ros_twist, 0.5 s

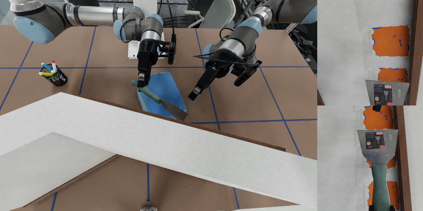R 569 -14 342, 98 -18 -1, 0 -5 100, 27. L 611 146 344, 69 -69 -21, 15 -15 98, 1. Camera 803 9 703, -41 7 -91, 6 100 5

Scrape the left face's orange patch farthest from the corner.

right_twist: {linear: {x: 0.000, y: 0.000, z: -0.001}, angular: {x: 0.01, y: 0.00, z: 0.00}}
right_gripper: {position: 0.000}
left_twist: {linear: {x: 0.000, y: 0.000, z: 0.000}, angular: {x: 0.00, y: 0.00, z: 0.00}}
left_gripper: {position: 0.001}
